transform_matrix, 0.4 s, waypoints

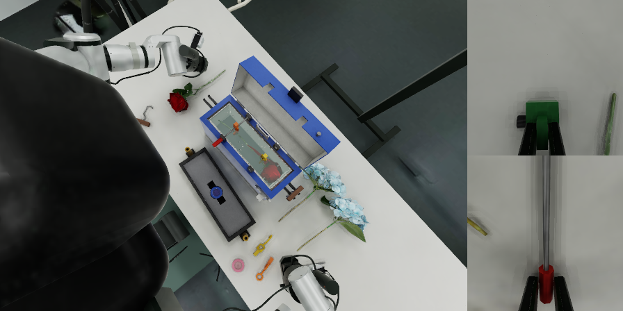R 224 -431 17, -4 1 -100, -46 -89 1, 14. L 422 457 47, 44 28 -85, 55 -84 1, 10. Camera 202 -124 894, 12 18 -98, 82 -58 0
right matrix: 0.889 -0.456 -0.036 0.224 -0.456 -0.890 0.008 -0.431 -0.036 0.010 -0.999 0.017; gripper: 0.014
left matrix: 0.710 0.547 0.443 0.422 0.471 -0.837 0.279 0.457 0.523 0.011 -0.852 0.047; gripper: 0.010

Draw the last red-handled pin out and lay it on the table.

right matrix: 0.890 -0.455 -0.027 0.225 -0.455 -0.890 0.013 -0.431 -0.030 0.001 -1.000 0.015; gripper: 0.032
left matrix: 0.712 0.543 0.446 0.422 0.467 -0.840 0.277 0.456 0.525 0.012 -0.851 0.044; gripper: 0.027
